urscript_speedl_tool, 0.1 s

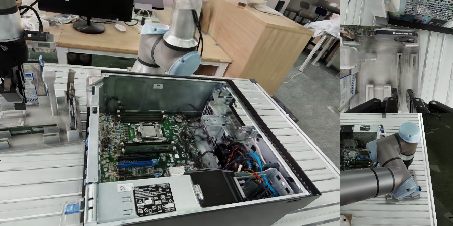R -273 370 390, 0 100 0, 37 0 -93, 16. Camera 491, 15 63 76, 97 -23 0

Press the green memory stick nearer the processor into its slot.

speedl(in_tool([0.001, -0.002, -0.004, 0.00, 0.00, 0.00]), a=5)
rq_move(206)
